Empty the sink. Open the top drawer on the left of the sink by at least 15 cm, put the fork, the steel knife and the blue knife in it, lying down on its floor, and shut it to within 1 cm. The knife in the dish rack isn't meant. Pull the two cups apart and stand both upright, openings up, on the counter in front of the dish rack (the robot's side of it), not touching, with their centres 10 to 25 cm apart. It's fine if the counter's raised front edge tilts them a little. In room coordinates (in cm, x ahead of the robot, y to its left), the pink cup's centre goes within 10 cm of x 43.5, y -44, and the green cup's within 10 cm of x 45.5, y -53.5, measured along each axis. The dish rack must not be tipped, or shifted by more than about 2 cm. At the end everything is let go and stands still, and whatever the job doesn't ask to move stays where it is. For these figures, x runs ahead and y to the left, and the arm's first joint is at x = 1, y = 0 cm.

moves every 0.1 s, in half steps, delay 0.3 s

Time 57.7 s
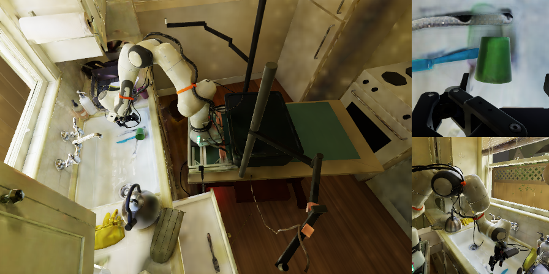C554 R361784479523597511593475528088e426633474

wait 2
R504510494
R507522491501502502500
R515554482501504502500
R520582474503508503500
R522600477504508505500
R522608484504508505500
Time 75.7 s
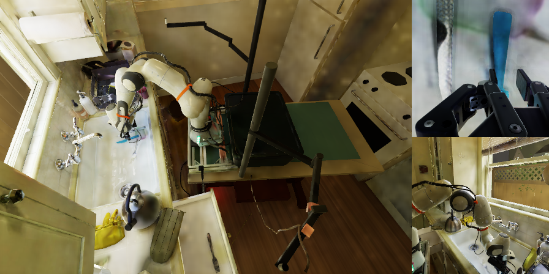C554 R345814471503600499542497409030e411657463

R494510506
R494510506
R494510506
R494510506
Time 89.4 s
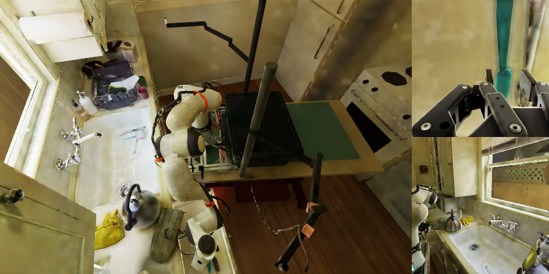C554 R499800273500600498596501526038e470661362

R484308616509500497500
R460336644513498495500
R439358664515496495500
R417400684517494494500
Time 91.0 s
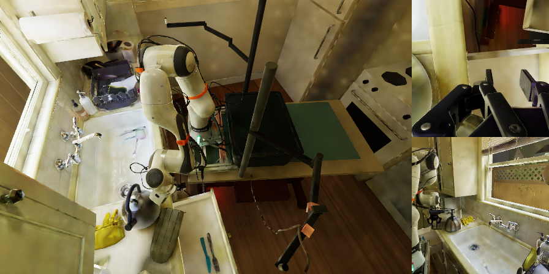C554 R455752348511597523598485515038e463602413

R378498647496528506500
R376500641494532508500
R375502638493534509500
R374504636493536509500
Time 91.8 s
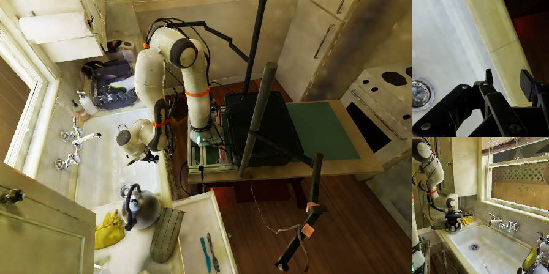C554 R415752391512598518597492477038e465598427

R370530625492536507500
R370542625492536507500
R369552623492538507500
R371564622492538507500
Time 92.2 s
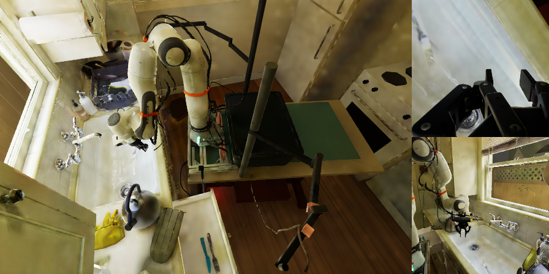C554 R396753413510598514590497456038e459599433

R371572622493540509500
R373580621494540508500
R375586621494542508500
R376594618494542508500
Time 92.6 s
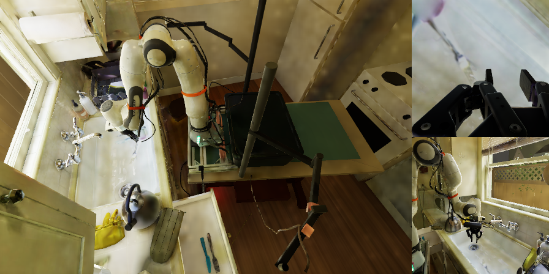C554 R378758434508599510578500438038e446605440

R376598618493542509500
R379600615493542509500
R381600612491542510500
R389594601493540509500
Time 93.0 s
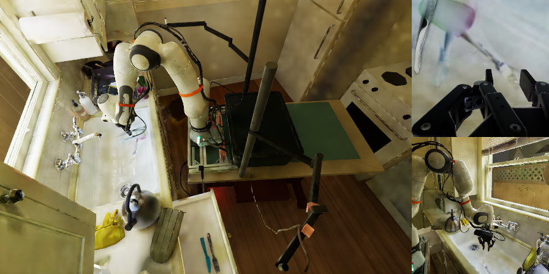C554 R364767451506599508565502424038e434614447

R397588592493536509500
R408578577493532509500
R420570567492528507500
R434558553493524505500
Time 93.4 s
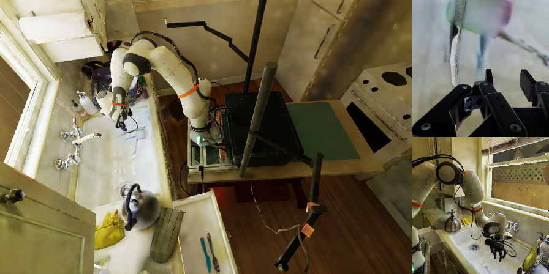C554 R347780472504600506546503411038e422629455

R446550545493520505500
R459538529494514502500
R471530519494510502500
R482520509494506500500
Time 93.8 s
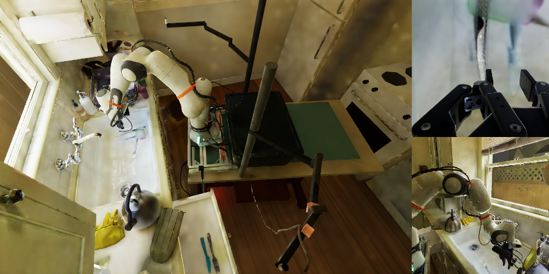C554 R337788482500600505534504406038e417639460

R491514503494504500500
R498510501494504500500
R499510498493504498500
R501510497493504498500
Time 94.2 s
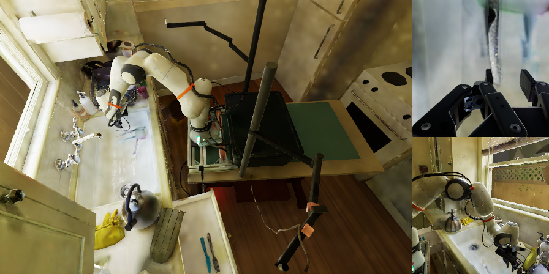C554 R334790484500600504531504405038e415644462

R501510497493502498500
R501508497
R501506496
R501502496
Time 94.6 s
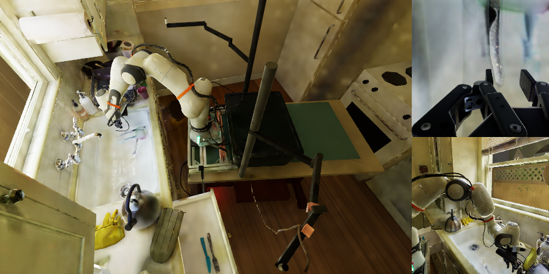C554 R334791484500600504530503405038e415645462

hold
hold
hold
hold
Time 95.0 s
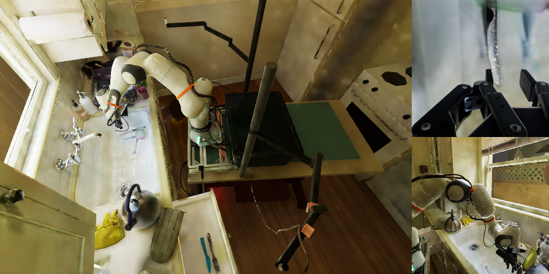C554 R334792484500600502529501404038e415646463

hold
hold
R503512503502502499509
R505526502502502499509
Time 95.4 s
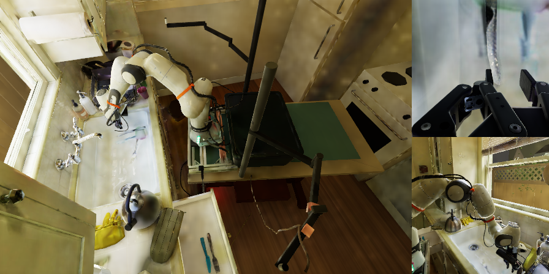C554 R334792484500600501530501405038e415646463

R508560506503504501506
R509588507
R503602509
R498604511503504503500
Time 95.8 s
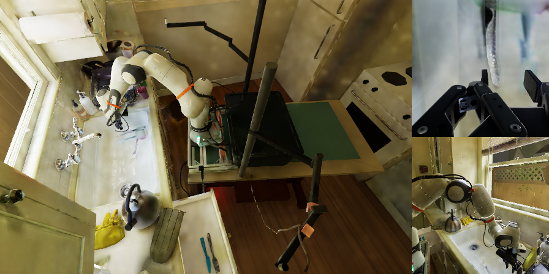C554 R335794483501600501530500405047e414648464

R491584510504504505500
R484562510504504505500
R482542510504502505500
R482530510504502505500
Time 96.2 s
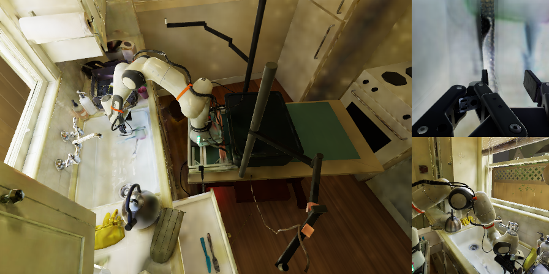C554 R338808484502600500529499404047e412656465

R484522510504502505500
R487518507504502505500
R489516506504502505500
R491514505504502505500
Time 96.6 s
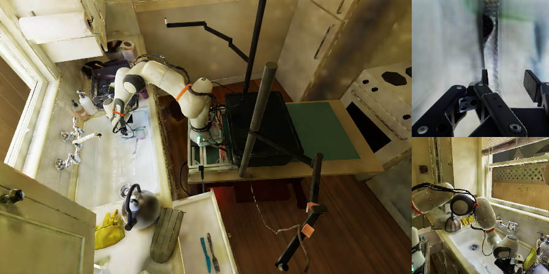C554 R337813484502600500529499404047e411662465

R491512505504502505500
R493512505504502505500
R493512505504502505500
R493510505504502505500
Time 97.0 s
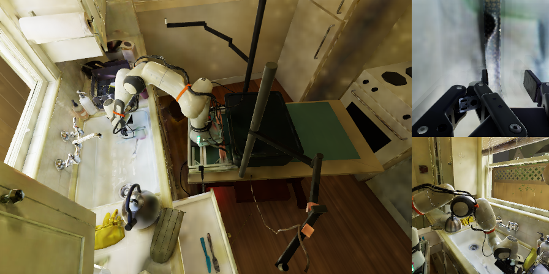C554 R336814484502600500529499404047e410663465

R493510505503502503500
R492510507
R494510506
R493508505
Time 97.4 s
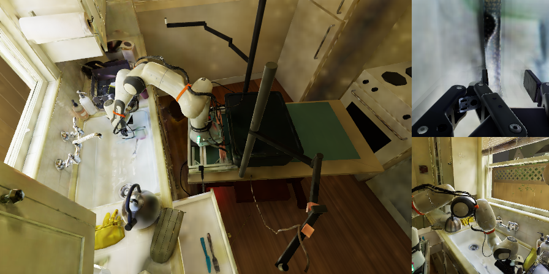C554 R336815484502600500529499404047e410664465

R495506504
R495506504
R495504504
R495504504
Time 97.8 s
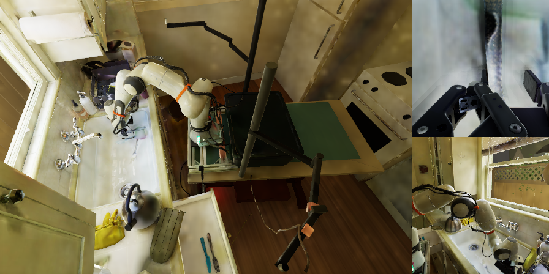C554 R336816484501600500529500404047e410665465

R497504503
R497502503
hold
hold
hold
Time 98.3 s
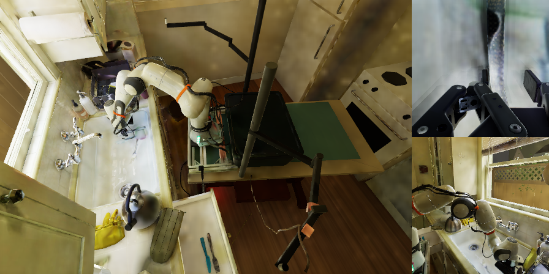C554 R336816485501600500529500404047e410665465

hold
hold
hold
hold
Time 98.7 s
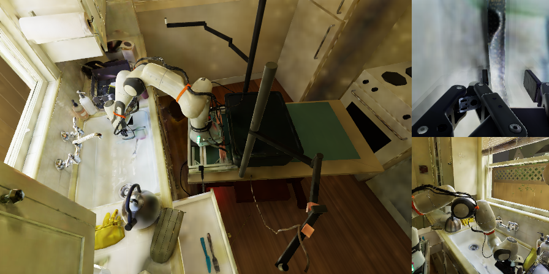C554 R335816485500600501528501404047e410666465

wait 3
R502500499500500500460
R502500499500500500460
R502500499500500500460
R502500499500500500466
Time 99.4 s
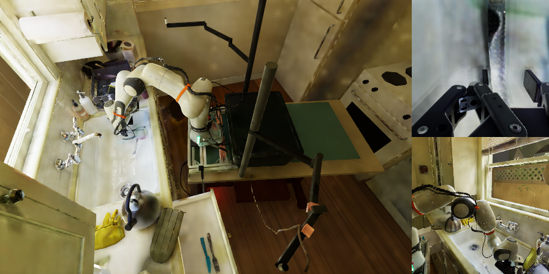C554 R335816485500600501528501404044e410666464

R502500499500500500475
R504500499500500500476
R504500499500500500477
R504500499500500500478
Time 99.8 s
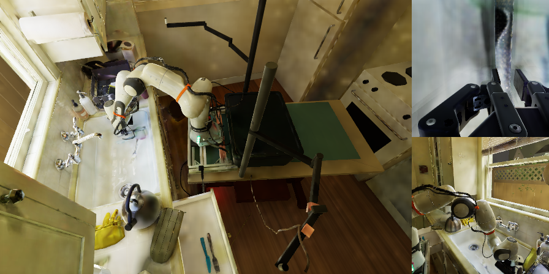C554 R335816485500600502528501404023e410666464

R504500499500500500478
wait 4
R503488497
R505476496
R506446492
R506416487
R505396485
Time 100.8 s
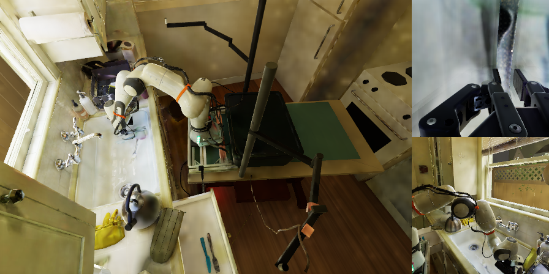C554 R335816485500600502528502404022e410665464

R509388482
R513400483
R517416483
R520438484
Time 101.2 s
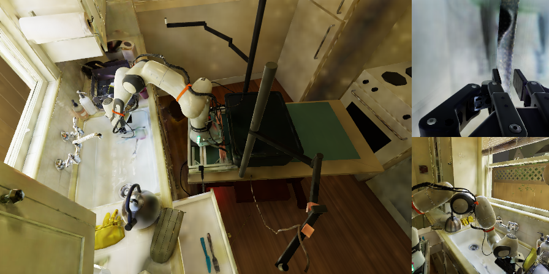C554 R334809484498600502528502404022e411659464

R519452487498500494490
R515468488
R511476490
R509480490
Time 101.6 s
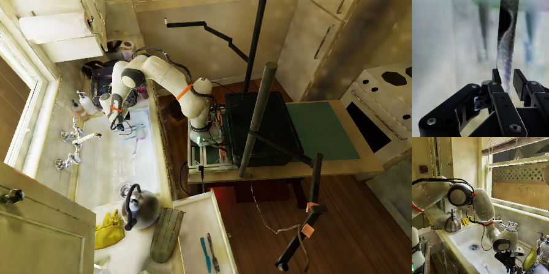C554 R335799483498600502528503404022e413650463

R507482491
R506480492
R504482494
R503486497
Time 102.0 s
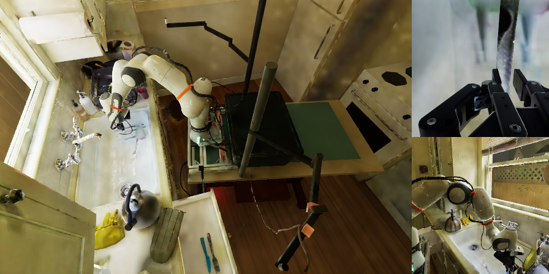C554 R336797483498600502527503404022e413648462

R502492499
hold
hold
R500504500
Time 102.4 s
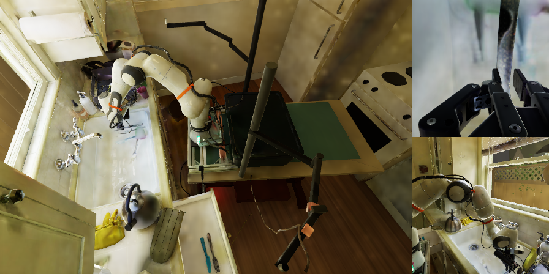C554 R336795482500600502528502404022e414646462

R498504501
R496504501
R496504501
R496504501
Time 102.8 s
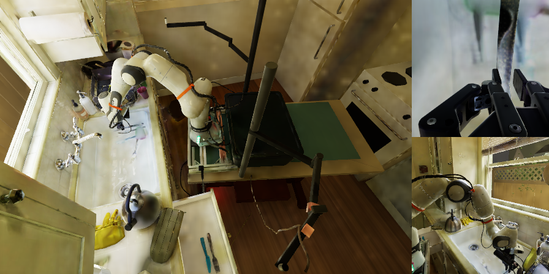C554 R337795482500600502528501404022e414646462

R496504501
R496504501
R496504501
R496504501
R496504501
R496504501
R496504501
R496502501
R496502501
R496502499
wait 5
R506488492502496499490
